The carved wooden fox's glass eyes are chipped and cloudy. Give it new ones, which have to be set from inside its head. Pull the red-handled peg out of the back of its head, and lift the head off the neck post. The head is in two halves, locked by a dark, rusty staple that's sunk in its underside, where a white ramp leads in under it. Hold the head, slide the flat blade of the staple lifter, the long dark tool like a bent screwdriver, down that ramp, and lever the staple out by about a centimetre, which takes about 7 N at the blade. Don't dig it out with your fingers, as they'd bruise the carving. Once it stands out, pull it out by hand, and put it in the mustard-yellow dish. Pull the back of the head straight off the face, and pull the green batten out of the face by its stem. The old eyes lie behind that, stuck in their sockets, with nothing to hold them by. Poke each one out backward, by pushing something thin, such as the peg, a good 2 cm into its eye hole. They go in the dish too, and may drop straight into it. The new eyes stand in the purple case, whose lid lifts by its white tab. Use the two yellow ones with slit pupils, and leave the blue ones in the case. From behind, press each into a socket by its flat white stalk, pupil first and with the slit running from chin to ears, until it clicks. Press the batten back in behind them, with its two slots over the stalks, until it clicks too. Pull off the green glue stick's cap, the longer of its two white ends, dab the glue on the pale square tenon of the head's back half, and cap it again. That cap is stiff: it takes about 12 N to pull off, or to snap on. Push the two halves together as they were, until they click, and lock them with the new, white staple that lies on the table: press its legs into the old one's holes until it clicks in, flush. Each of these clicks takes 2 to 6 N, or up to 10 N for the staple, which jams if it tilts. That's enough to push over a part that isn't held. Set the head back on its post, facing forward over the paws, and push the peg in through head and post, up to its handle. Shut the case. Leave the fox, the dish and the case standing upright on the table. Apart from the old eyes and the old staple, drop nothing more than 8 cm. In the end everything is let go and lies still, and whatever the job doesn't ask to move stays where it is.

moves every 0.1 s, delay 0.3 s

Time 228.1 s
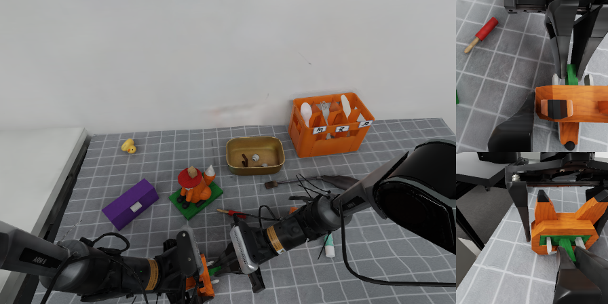C549 R490644291415545472469501595012 L485645290557580518529501404082

R503501501
R503501501
R508499502
R513496504
R518495504
R519493503
R514493500 L501500500500500499518
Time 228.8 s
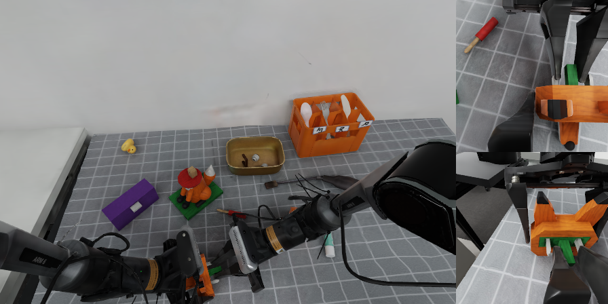C549 R490644292415545472469500595020 L485645290557580518529501404082

R508495498 L501500500500500499518
R505496497 L501500501500500500514
R504497497 L502497502
R504497497 L502496503
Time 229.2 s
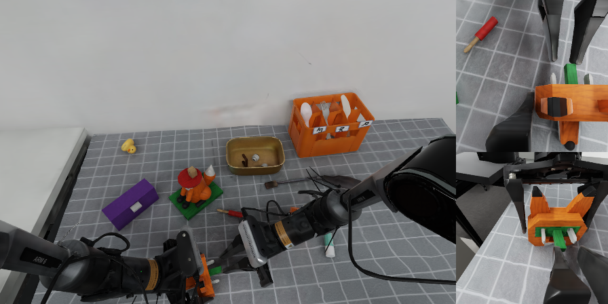C549 R494643293415546473470501595020 L485645289557580517529501404091

R504497497 L503496503
R503497498 L502496503
R508492500499505500500 L492485500
R514487502497511501500 L482475496
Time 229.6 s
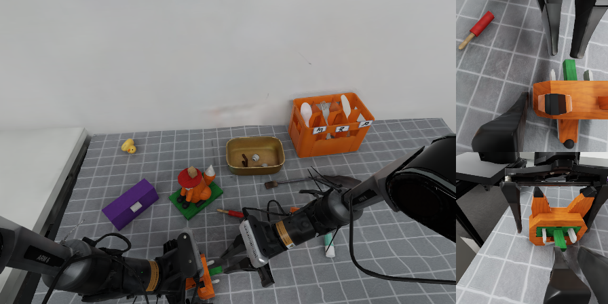C549 R495642293415545473470501595020 L484646289556581517528500404099

R515487503497512501500 L479477492
R508489505496517502500 L484490490498501502500
R502491505496520501500 L491499493497500502500
R500494506496523500506 L495502496
